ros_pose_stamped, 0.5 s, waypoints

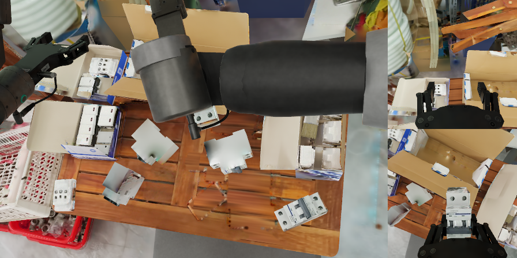R 361 -27 264, 33 15 -93, 30 -95 -5, 37. L 474 225 276, 82 -10 -56, -14 -99 -3, 72. Camera 126 -187 839, 28 26 -92, 6 -97 -25
right_pose: {position: {x: 0.3613, y: -0.0273, z: 0.2640}, orientation: {x: -0.972, y: -0.145, z: -0.179, w: 0.051}}
right_gripper: {position: 0.0370}
left_pose: {position: {x: 0.4739, y: 0.2255, z: 0.2765}, orientation: {x: 0.881, y: -0.070, z: 0.466, w: 0.022}}
left_gripper: {position: 0.0724}

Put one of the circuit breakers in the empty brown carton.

right_pose: {position: {x: 0.4228, y: -0.0276, z: 0.2433}, orientation: {x: -0.983, y: 0.018, z: -0.182, w: 0.015}}
right_gripper: {position: 0.0227}
